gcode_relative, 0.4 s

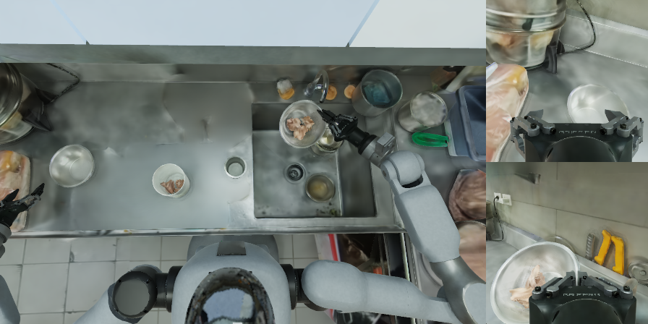R 503 -284 310, 71 63 -31, 68 -73 6, 5. L 287 697 154, 78 0 -62, 17 -96 21, 101. Camera 152 -5 1147, 21 -3 -98, -1 -100 3

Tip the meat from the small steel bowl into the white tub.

T1 G91 G1 X32.5 Y149.4 Z-19.9 A-3.3 B-4.1 C15.9 S0.0
T2 G91 G1 X0.0 Y0.0 Z0.0 A0.0 B0.0 C0.0 S101.8
